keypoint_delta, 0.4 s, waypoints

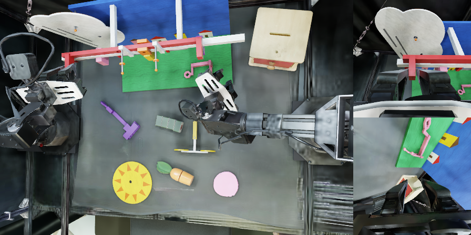R -34 769 157, 9 76 65, -50 -53 69, 37. L -409 554 156, -3 63 77, 100 0 4, 12. Camera 875, -23 97 5, 97 23 0

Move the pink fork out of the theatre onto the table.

R478490503508503494473517484 L500500500488500499512500501
